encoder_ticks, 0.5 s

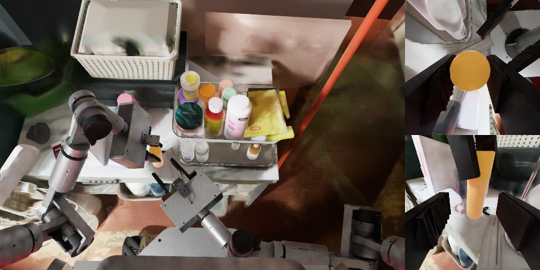R joints 124 -105 -149 -80 -52 45 75, 261 107 90, 73 65 -22, 66 -75 0, 55. L joints 48 113 -79 -103 -17 120 40, 305 136 121, -2 -34 -94, -100 5 1, 33. Camera 35 0 933, 37 1 -93, 2 -100 0
3460,853,358,1142,1456,2564,2896,55,2589,3336,1144,870,1855,3415,2498,33

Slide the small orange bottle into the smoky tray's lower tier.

3487,835,366,1195,1449,2551,2922,55,2587,3336,1149,868,1855,3413,2497,0
